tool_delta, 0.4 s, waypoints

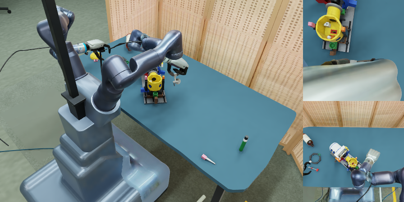R 136 781 1021, -10 95 29, 97 3 23, 13, tips -9 95 113, -27 108 145, -30 77 98, -43 78 81, -58 81 72. L -277 865 1322, 59 81 -6, 56 -35 75, 55, tips -2 84 128, 14 127 150, 17 78 90, 32 83 76, 51 85 69. Camera 994, 1 69 72, 100 -1 0

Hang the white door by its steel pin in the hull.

R587427535497547526487i500500500r500500500 L500500500500500500505t500500500i500499500
